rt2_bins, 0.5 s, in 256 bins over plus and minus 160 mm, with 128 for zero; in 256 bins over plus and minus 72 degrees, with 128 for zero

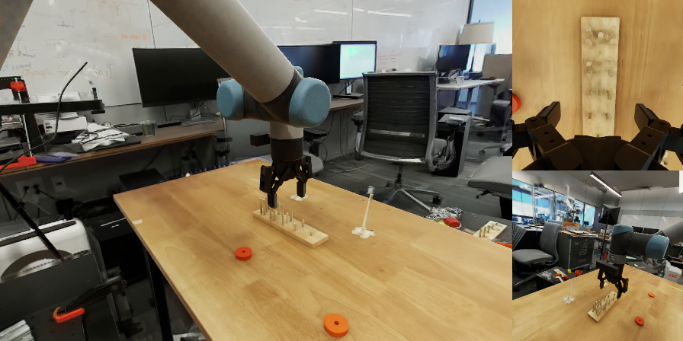R 614 182 78, -1 0 -100, 100 9 -1, 85. Camera 206 -351 381, 49 81 -32, 84 -53 -5

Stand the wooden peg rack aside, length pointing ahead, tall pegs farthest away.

0 129 134 94 128 128 129 0
